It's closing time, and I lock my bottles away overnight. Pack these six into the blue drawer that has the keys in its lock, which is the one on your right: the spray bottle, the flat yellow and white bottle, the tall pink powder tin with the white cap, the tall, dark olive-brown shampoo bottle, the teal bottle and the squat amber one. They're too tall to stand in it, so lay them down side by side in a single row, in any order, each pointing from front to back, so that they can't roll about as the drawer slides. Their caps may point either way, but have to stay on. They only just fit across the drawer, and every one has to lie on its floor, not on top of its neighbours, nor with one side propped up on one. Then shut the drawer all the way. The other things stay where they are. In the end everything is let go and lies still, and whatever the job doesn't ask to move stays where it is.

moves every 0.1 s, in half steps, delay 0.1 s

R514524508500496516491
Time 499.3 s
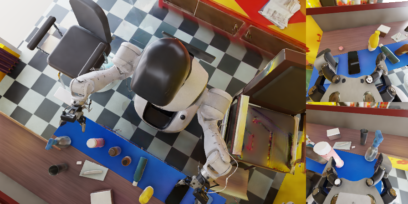C579 R392760258474522406403497526121e456787361 L541759175432526432430501571120e586783284

R529548517499490532491
R539570525501488533486
R536570526501488533490
R535568528503488534486
R533570527504488533490e517468585
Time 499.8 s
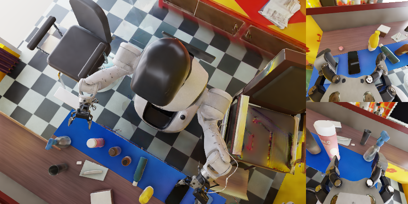C579 R398770262478512403407468517103e467785371 L541759175432526432430501571120e586783284

R533566527504484533486e493458594
R536572526507482535490
R532568524506482534486
R532566524506482534490
R530564525506482534486
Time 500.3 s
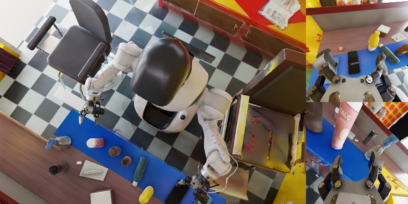C579 R405785268488508401420440505082e469778388 L541759175432526432430501571120e586783284

R531566523506482534491
R530566520505482535486
R530564520503482534490
R528564519504482533486
R526564518506482534491
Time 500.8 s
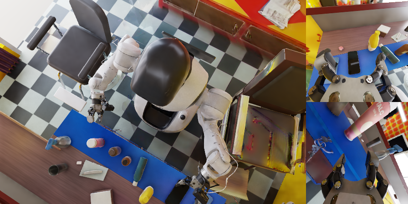C579 R412799273501507400444417493062e464772395 L541759175432526432430501571120e586783284

R526562515505482535486
R524562514505484535490
R522564511506484534486
R519560507504482533490e469498493
R511536502502488520494e475498495
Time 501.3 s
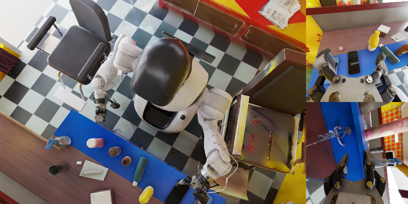C579 R418814277512513402475404484042e459771396 L541759175432526432430501571120e586783284

R508534495504490516490
R506534490502490520491
R505534491502490520494
R503520495502494513500
R500516493502496508500
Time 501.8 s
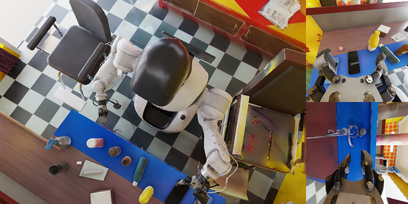C579 R419822276518518403493402481030e455772393 L541759175432526432430501571120e586783284

R499516490502496508500
R499516490501496510500
R499514490501496510500
R498514492502496508500
R498512492502496508500
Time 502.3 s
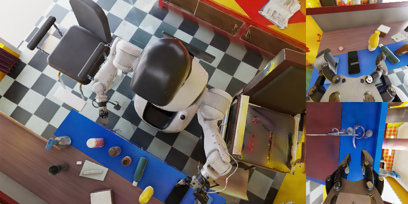C579 R419826274520521404501402479030e453773391 L541759175432526432430501571120e586783284

R498512492502496508500
R499506495e482496499
Re486494501
hold
hold
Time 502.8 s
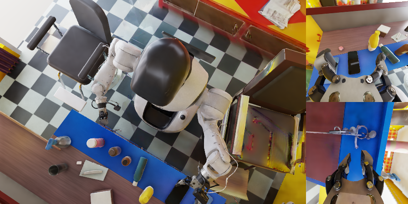C579 R419828273521523405505403478030e450773390 L541759175432526432430501571120e586783284

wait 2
R507506481
R513510466
R516508461
R514506469
R510504476e485500491
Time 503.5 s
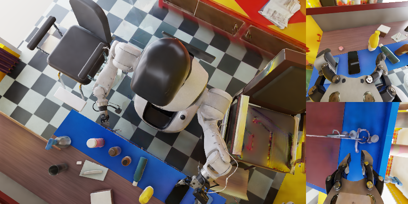C579 R421830267521523405506403478030e450775387 L541759175432526432430501571120e586783284

R507504481e480496495
R506504485
R504502486
R502502485
R502504485
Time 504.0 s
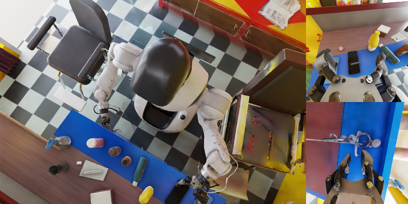C579 R423830263521523405506403478030e448775385 L541759175432526432430501571120e586783284

R502504485e485498494
R501502491501502498470e485496498
R502500497500500500470
R503500499500500500482
R503498499500500500488
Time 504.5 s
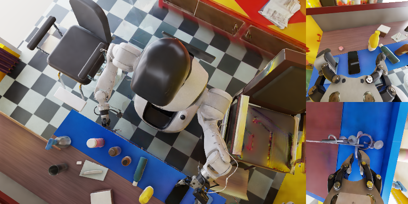C579 R423831261521523405505403478012e446775383 L541759175432526432430501571120e586783284

R503498499500500500488
R503498499500500500488
hold
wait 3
R511498516
R520498533
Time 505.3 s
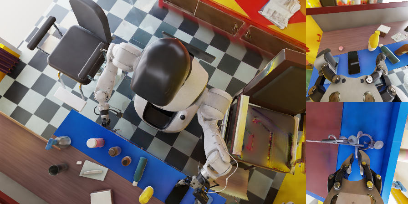C579 R423831262520523405505403477012e446775384 L541759175432526432430501571120e586783284

R532500552
R537500559
R532500552e501468542
R533500554e497464540
R537500559
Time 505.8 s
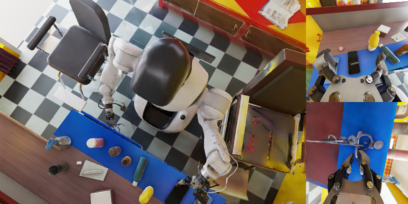C579 R430832274520523405505403477012e449769394 L541759175432526432430501571120e586783284

R535500558
R535500558
R538500562
R535500558
R535500558e502464529
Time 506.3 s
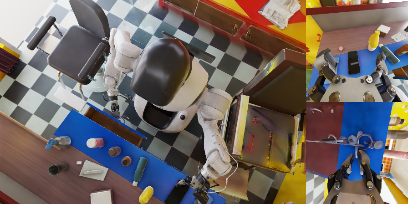C579 R439832288520523405505403477012e452761403 L541759175432526432430501571120e586783284

R538500562e500460528
R537500559
R533500554
R530500548
R526500543
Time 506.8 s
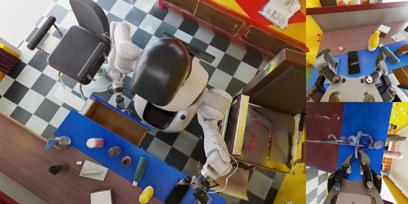C579 R447832302520523405505403477012e454753409 L541759175432526432430501571120e586783284

R522500534
R515500525
R514500520
R512500519
R511500516
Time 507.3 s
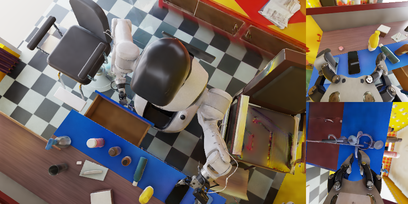C579 R451832309520523405505403477012e457750412 L541759175432526432430501571120e586783284

R510500515
R510500515
R510500515
R508500514
R507500509
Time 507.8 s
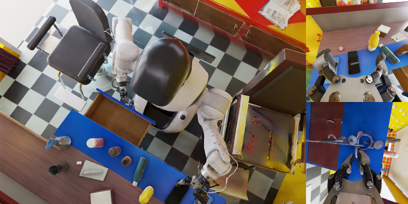C579 R453832312520523405505403477012e458748413 L541759175432526432430501571120e586783284

R504500505
hold
hold
R502500501500498500516
R502500501500498500516
R500500500500500500514
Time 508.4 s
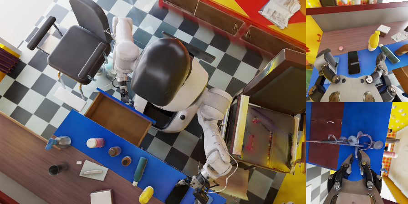C579 R454832313521523405505403478019e458748413 L541759175432526432430501571120e586783284

R496502502
R496502502
hold
hold
R492492521499500497500
R489484538500502496500
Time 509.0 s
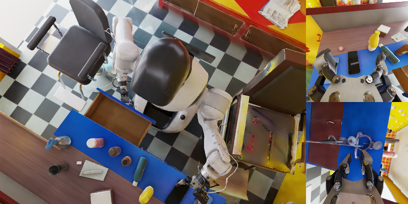C579 R453831313521522405505403478027e458747413 L541759175432526432430501571120e586783284

R492486544503500495500
R498488531
R493468516501504482500e496468511
R487446511502510466500e490452513
R491462507501506479500
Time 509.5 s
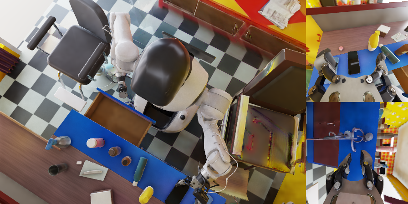C579 R451826320520521404493403477027e456740415 L541759175432526432430501571120e586783284

R502488504
hold
hold
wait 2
R497472498500508484506
R492444498500514469506
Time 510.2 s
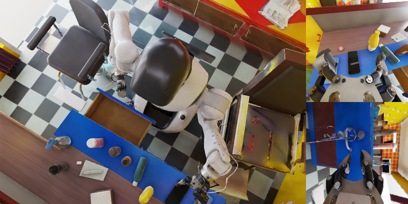C579 R450822321519520404485404477028e455736417 L541759175432526432430501571120e586783284

R496432491498514464511
R498434485498514464508e522460513
R496436475495516465511e538472514
R488434470494520466507
R488442458494520466511
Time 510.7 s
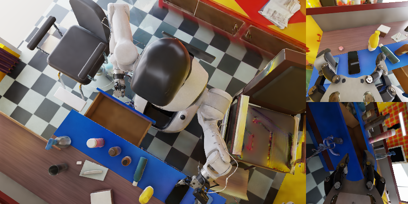C579 R448806316510513401453413484043e457727419 L541759175432526432430501571120e586783284

R486450452494518466507e534504506
R481460442492520467511e540526503
R470462433488522470507
R484478456492512482505
R484482456494510483508
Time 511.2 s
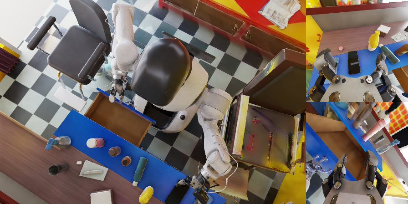C579 R444796304496508400428430498057e462729419 L541759175432526432430501571120e586783284

R477486445493516473507e521550492
R483482450491512480500e524546491
R480482451491514480507
R475486441492516474507
R481484449492512482505
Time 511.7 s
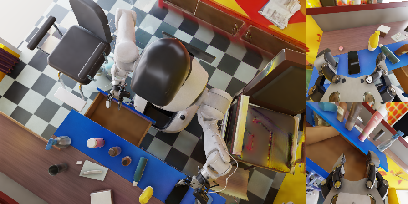C579 R440794292485506401416446509068e464739417 L541759175432526432430501571120e586783284

R481486447491512480507
R477490437490516473506
R481486447491512480500
R481488447491512480508
R474496438491516476507
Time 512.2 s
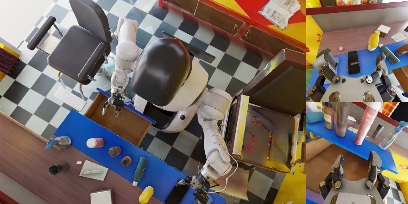C579 R435792279474504403410463522077e465752411 L541759175432526432430501571120e586783284

R479492446491512480505
R479494446490512482507
R477500445489514479507
R479498446489514479505
R487498467494508490500
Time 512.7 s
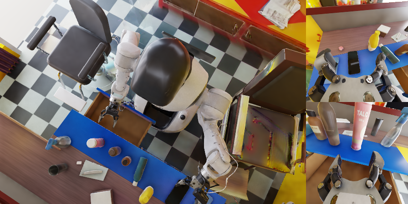C579 R429792266464503407408483535088e468766401 L541759175432526432430501571120e586783284

R490498473496506491500
R488502474494506490500
R489500472494508490500
R490502478496506491500
R493500480497504493500
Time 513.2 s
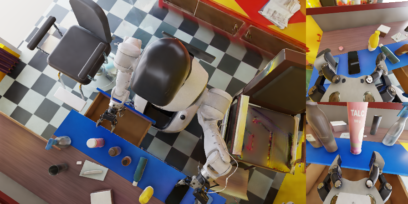C579 R426792259458503409409492541089e470773394 L541759175432526432430501571120e586783284

R491500483496504495500
R493500484496504495500
R493500484497504493500
R493500484497504493500
R497500489
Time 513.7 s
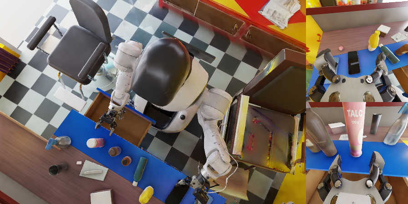C579 R425792256456503410410497544089e471776390 L541759175432526432430501571120e586783284

R499500495
hold
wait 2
R488510474
R480518456
R480514456
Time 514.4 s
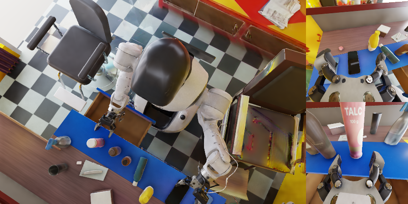C579 R423794252455503411411499545089e470779386 L541759175432526432430501571120e586783284

R485508463
R487508467
R490508471
R491506476
R492504482
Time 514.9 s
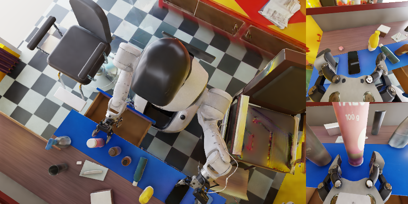C579 R419796244455503411411499545089e467783378 L541759175432526432430501571120e586783284

R495502488
R497502489500500500484
R497502486500500500484
R495500485500500500489
R495500485
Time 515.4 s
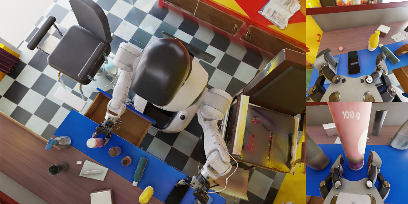C579 R418797241455503411411499545075e466784375 L541759175432526432430501571120e586783284

R497500489
R499500495
hold
hold
hold
R501500498500500500460
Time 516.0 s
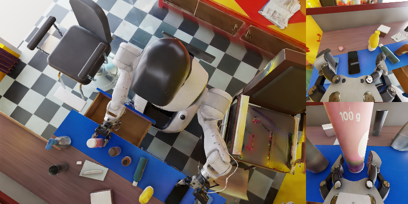C579 R417797239454503411411499545074e466785373 L541759175432526432430501571120e586783284

R500500500500500500460
R500500500500500500460
R500500500500500500460
R500500500500500500460
R500468500
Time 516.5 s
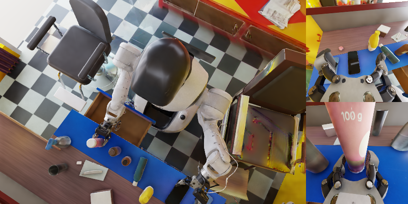C579 R417797239455503411411499545062e466785373 L541759175432526432430501571120e586783284

R500436500
R499442502
R497474501
hold
hold
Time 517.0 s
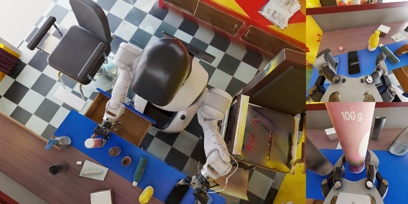C579 R417789239455503411411499545062e465784374 L541759175432526432430501571120e586783284

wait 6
R511500525512488503490
R523500548524478507490
R525502564530476508490
R528506563530476508490
R526506562528476507490
R526510562530476508490
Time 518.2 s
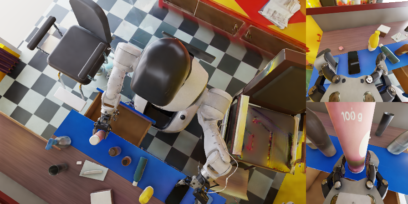C579 R423789251471520406405486527062e457776387 L541759175432526432430501571120e586783284

R524512561530476508490
R525514559530476508490
R523522555530476508490
R522528553531476507490
R519540546533476508490
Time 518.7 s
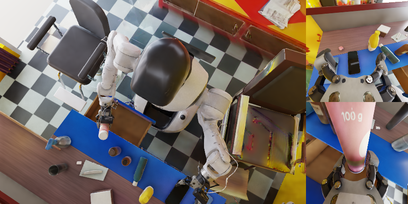C579 R429793266489543410403475500062e448764399 L541759175432526432430501571120e586783284

R517546542532478509490
R517552538531478511490e471480502
R518556536532478509490e469484493
R516560533532480509490
R518562529532480509490
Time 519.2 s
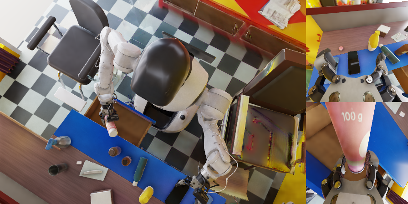C579 R433805276500566425408470474062e439758399 L541759175432526432430501571120e586783284

R518564529533482510490
R516564528533482510490
R516566524534484509490
R515568523534486509490
R514564515534496506490
